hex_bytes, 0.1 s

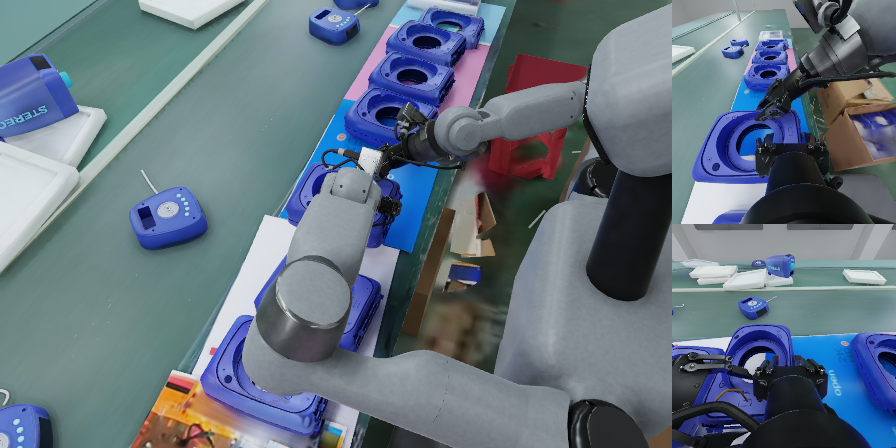R 43 852 861, -68 69 26, 36 0 93, 34. L 99 847 769, 26 74 62, 93 -1 -37, 69. Camera 985, 0 77 64, 100 0 0

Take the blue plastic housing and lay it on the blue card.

7F77F7803800800800FFF8048007FC7FA7F97FD17B
